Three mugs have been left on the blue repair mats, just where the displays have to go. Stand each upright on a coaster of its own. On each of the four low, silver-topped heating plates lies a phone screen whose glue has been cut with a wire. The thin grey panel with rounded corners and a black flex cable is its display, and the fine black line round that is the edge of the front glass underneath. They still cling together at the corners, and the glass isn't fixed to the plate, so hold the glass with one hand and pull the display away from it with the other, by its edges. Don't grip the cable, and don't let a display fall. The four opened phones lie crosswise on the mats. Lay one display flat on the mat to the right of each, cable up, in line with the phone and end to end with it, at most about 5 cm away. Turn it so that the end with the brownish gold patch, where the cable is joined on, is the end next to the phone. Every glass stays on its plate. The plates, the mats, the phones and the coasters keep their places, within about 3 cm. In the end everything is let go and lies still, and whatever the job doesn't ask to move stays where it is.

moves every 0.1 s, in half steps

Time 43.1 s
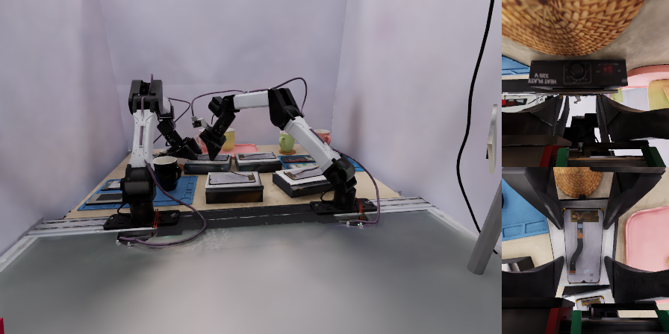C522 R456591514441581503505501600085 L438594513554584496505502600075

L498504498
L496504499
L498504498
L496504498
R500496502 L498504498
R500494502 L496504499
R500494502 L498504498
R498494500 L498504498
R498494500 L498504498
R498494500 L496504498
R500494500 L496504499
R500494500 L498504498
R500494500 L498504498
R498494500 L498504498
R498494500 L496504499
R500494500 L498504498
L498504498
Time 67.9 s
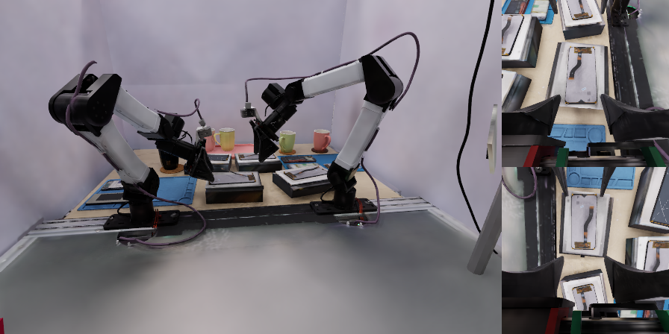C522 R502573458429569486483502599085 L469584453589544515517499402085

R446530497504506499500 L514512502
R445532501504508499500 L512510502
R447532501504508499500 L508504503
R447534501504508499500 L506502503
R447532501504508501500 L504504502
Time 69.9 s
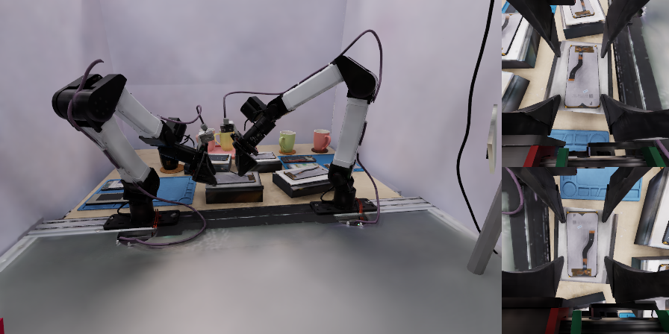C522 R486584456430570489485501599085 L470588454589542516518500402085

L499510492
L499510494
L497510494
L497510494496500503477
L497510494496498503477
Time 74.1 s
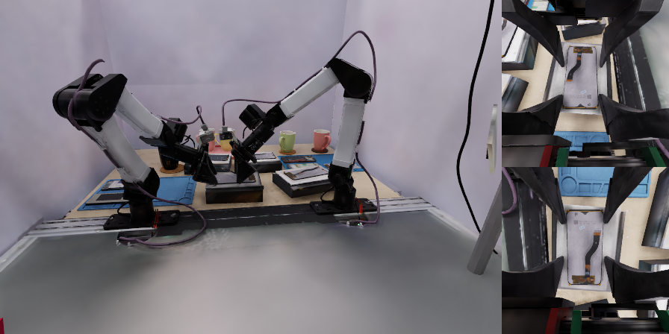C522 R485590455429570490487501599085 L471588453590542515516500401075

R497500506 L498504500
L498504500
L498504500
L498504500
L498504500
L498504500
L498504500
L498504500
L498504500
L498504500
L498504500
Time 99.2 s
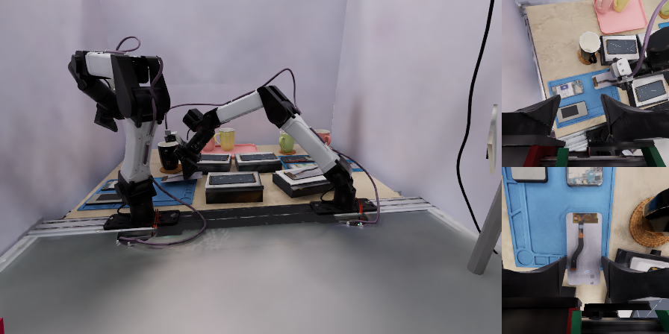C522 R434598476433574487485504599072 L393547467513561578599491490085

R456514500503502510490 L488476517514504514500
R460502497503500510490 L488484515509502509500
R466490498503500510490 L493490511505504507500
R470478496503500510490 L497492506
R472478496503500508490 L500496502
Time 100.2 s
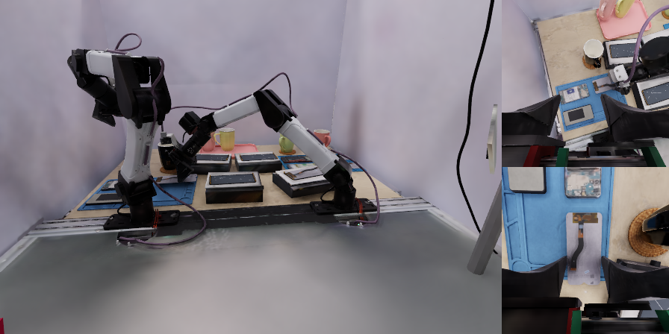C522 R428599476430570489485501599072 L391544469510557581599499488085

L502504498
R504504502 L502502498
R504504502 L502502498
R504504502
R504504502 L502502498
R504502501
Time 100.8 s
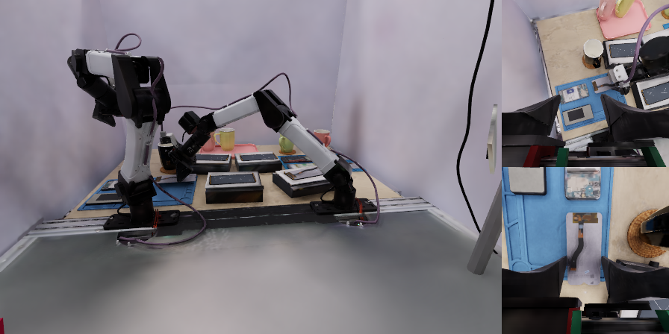C522 R428599476430570489485501599072 L391544469510557581599499488085

R504502501
R504502502
R504502501
hold
R500504498
R499508496
R493514493
R489520491
R489520491
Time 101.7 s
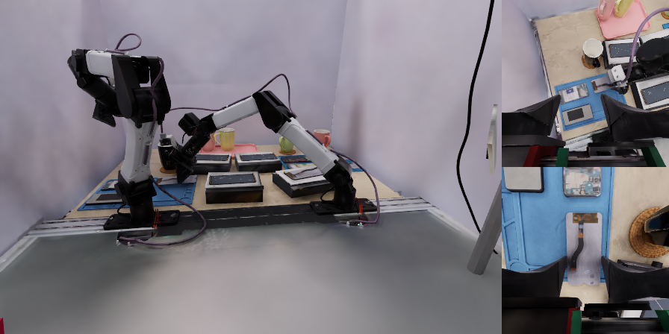C522 R428601476431571489486502599072 L391544469511558581599498488085

R489516491
R487502492
R487500492
R487500492499498504514
R489500493499500504514
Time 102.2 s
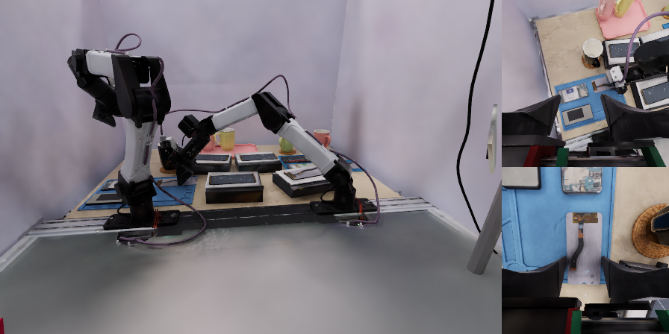C522 R428603476431572489486502599073 L391544469511558581599498488085

R489498493499498504513
R489498493
R491498491
R493500493
R495498493
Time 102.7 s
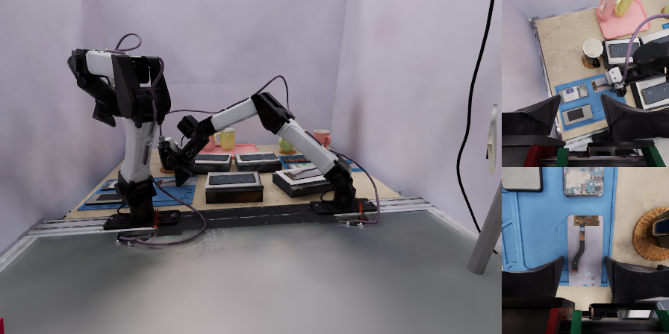C522 R427603475431571489486502599085 L391544469511558581599498488085

hold
hold
R500490500
R500484500
R502468500
R504458499
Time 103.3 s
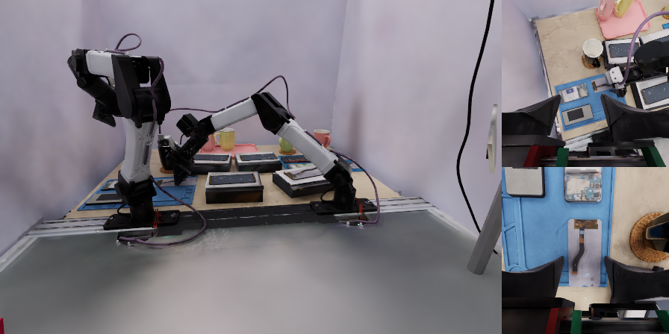C522 R425601476429570489486501599085 L391544469511558581599499488085

R510436497
R517418496
R527402495
R537392495
R553382493
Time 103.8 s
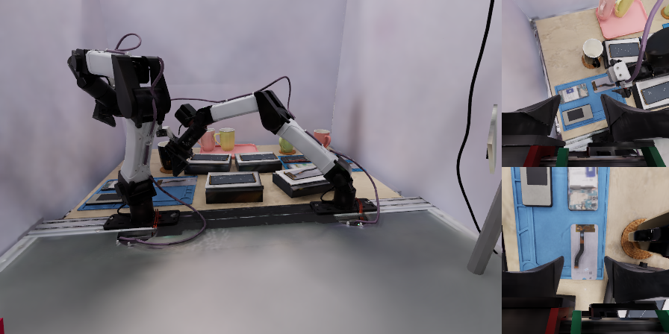C522 R426592476430571489486502599085 L391544469511558581599499488085

R565366494
R598368494
R626380492502498500500
R662416493
R671444502502496496500
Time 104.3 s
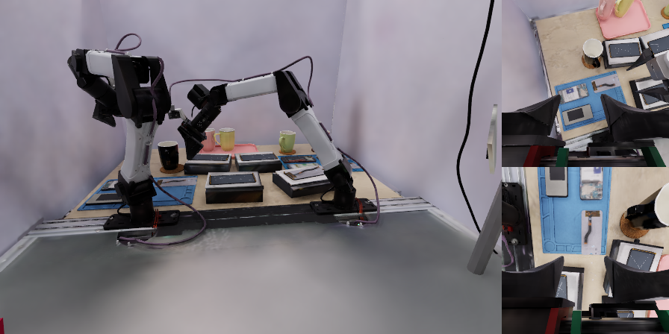C522 R444575472432572488486503599085 L391544469511558581599499488085

R673468502502494496500 L514508520500506500500
R667476501504492499500 L527516542500514502500
R668480493504490499500 L557530576499528504500
R669478489504488499500 L576544600499534506500
R669476487504488499500 L595554607499534508500
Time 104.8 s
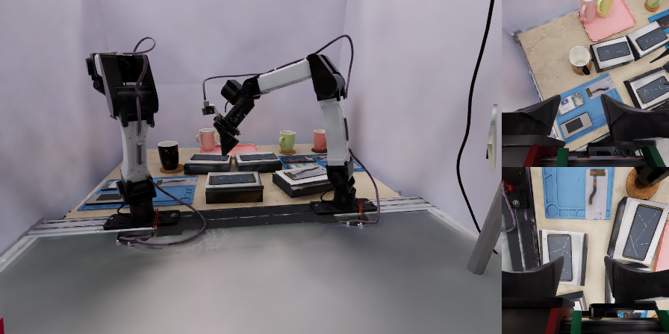C522 R474571473434574489485502599085 L404547480526558577595499469085

R676484482502488496500 L602552604501530508500
R680494477499488492500 L609544593507524509500
R683500471497486490500 L614538583509522507500
R684504467495486489500 L622536570511520505500
R686508461494484487500 L629534561512520502500
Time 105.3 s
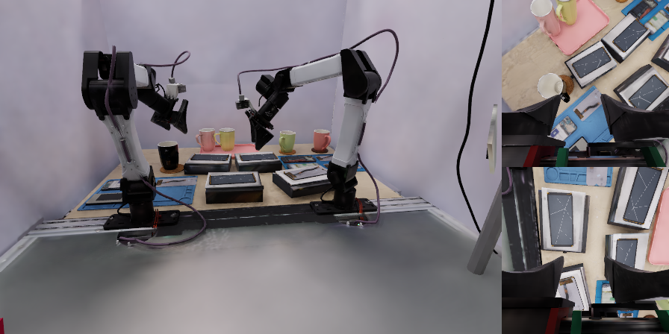C522 R504566475435576492485497599085 L432555494544559568583502445085

R681516457492482487500 L633532545514518500500
R671522455490480487500 L639528536514518498500
R659532454488476486500 L643526520515516496500
R651536453488474486500 L644522512515516494500
R643536452487474488500 L644522496513516492500
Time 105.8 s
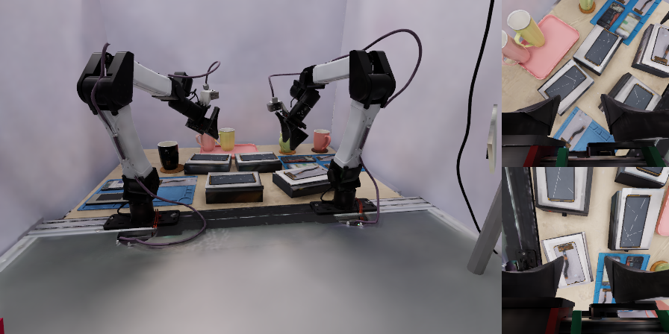C522 R532568478441580492482496598085 L460560496557555561571504430085

R639536451487472490500 L641520486513516492500
R635536453487472492500 L639518471511514489500
R633538453485472492500 L638518463512514487500
R591532449485474492500 L634516449510514485500
R550522444482476496500 L630514442510514483500
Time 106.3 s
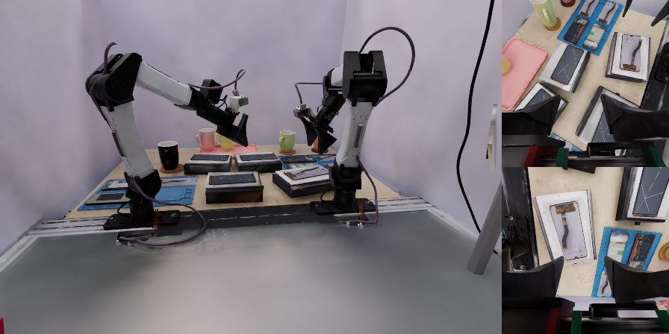C522 R558572480445583491477495597085 L491564486570550550557503418085

R513510443484480498500 L624512429508512483500
R503508444482486500500 L619508422508512481500
R503508446480492499500 L612508412507512481500
R503508448480494499500 L605508407505512478500
R502508450480496499500 L595520432505508480500
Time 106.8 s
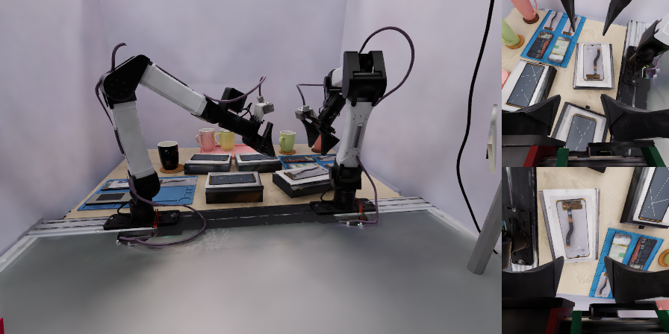C522 R559573477447584486469496595085 L518567463583543536539500408085

R501504460484498500500 L588532457504502482500
R502500472488500500500 L574546501504496486500
R500498486494502501500 L565552527503490490500
R499498494 L555540541505490489500
L555520543508490487500
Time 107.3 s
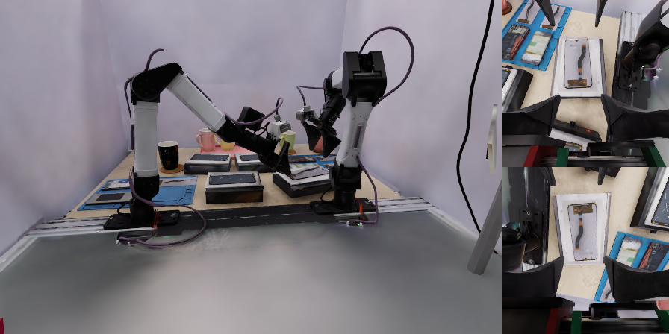C522 R559574473447582479467503594085 L531582459584545532536498407085

L549498541510492483500
L542492536510492483500
L526484530510492485500
L515480522508492487500
L510474519507492489500
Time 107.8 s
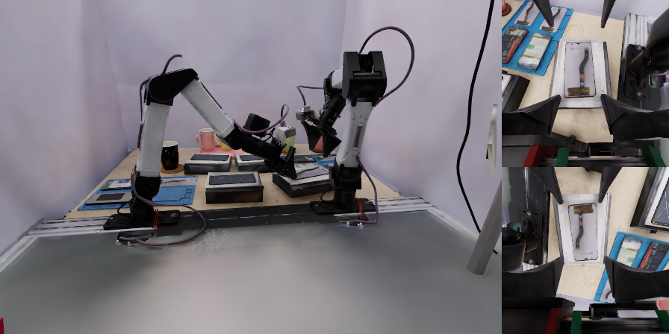C522 R559573473447582479467503595085 L536586462584542533537498407085

L508472517507494489500
L508474517507494489500
L506476515507494491500
L506478515505494491500
L503486510505496495500
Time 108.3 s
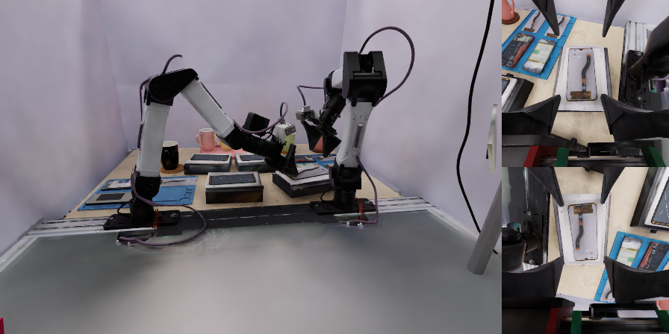C522 R559573473447583480468503595085 L537583464585538536539499408085

L501492506
L500496502
hold
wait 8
R496506498 L498504498
R494510497500498500500 L500506498
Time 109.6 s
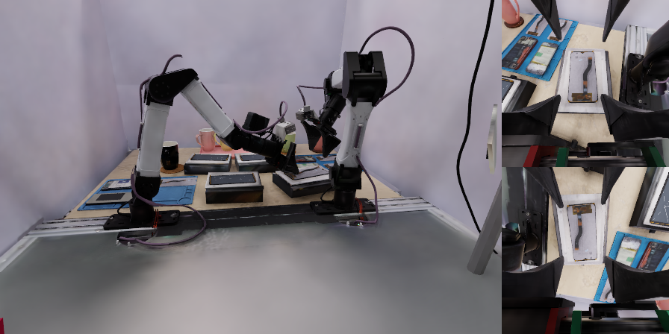C522 R559574473447582480468502595085 L537582465585536537540499408085

R489520495502494502500 L502510498
R484524496502494502500 L504514499498498502500
R478530495504492502500 L506518497
R476530499506490503500 L508520497
R478530499505490505500 L508524497
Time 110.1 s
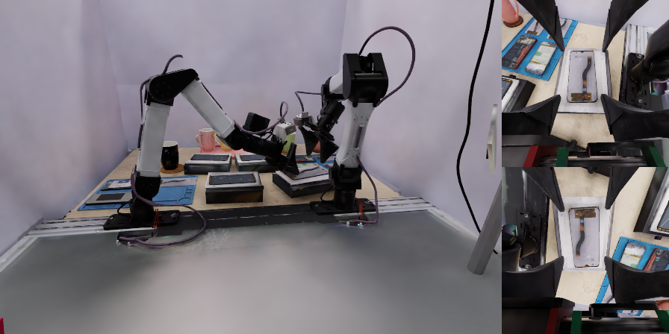C522 R556579471446582478465502594085 L537583464585537537540500408085

R480532501505490505500 L510524499500496500500
R483528504504494502500 L510518501
R485526504504494502500 L510512501
R489522507504496501500 L506512501
R493522505 L506512503
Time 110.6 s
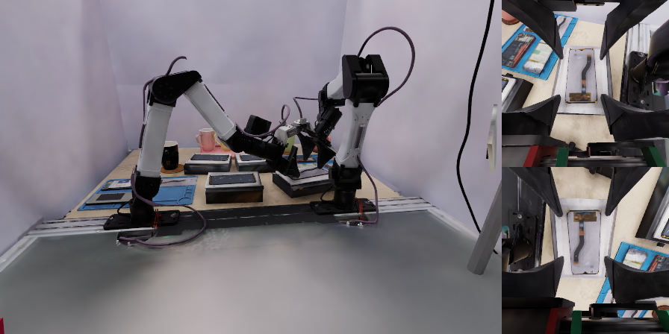C522 R554584470446581478462500593085 L538585464585537538541500409085

R495514505 L504516502
R497508506 L504520501
R498504504 L502522500
R496504501 L502522500
R496504501 L500522498
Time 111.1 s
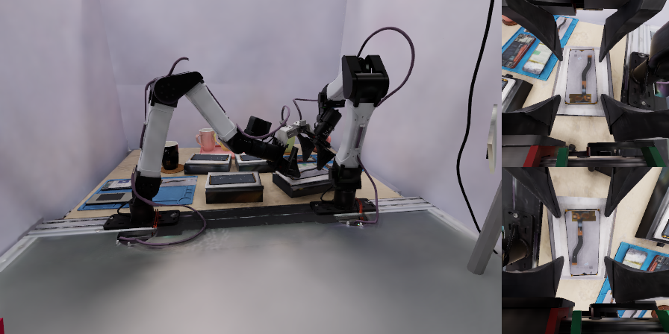C522 R554585471446581479462499593085 L538585464585536539541500409085

R496504499 L500524498
R498504500 L498526498
L498528498
L496530498
L496530498
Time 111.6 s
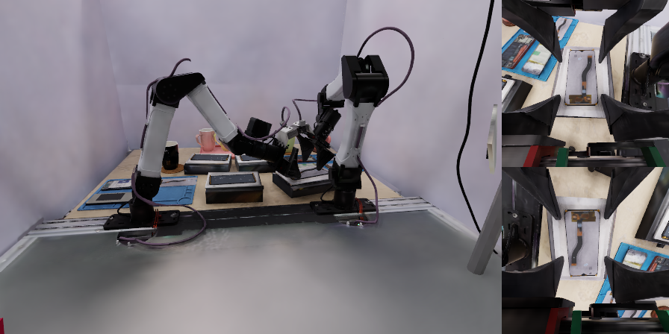C522 R554585471446581478462499592085 L539586465585536539541500409085

L495528495
L495526495
L495526495
L495526495
L495526495
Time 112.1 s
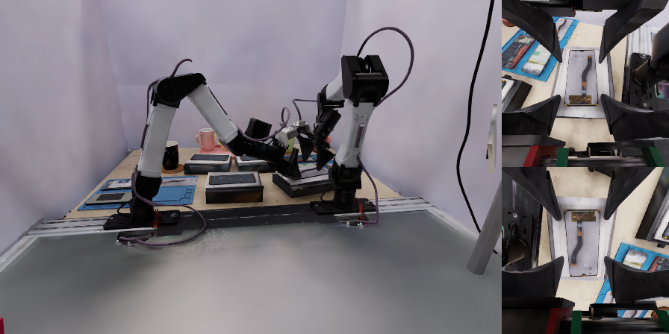C522 R554585471446581478462500592085 L539587465585535539542500409085

L495526495
L495518495
L496508498
L496508498498500502477
L496510498498500504477
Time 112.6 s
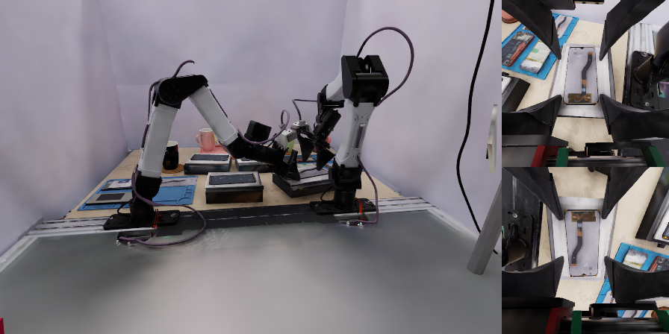C522 R554585471446581478462500592085 L539588464585535539542500409078

L496508498498502504482
L496508498498502504488
L498508498498502504488
L496508498498500504488
L496508499
L496508499
L498508500
L498508500
L496508499
L496508499
L496508499
L498508500
L498508500
L498508500
L498506500
L498508498
L498508498
L496508498
L496508499
R500504500 L498506500
R500508500 L500504500
R498516500
R498520502
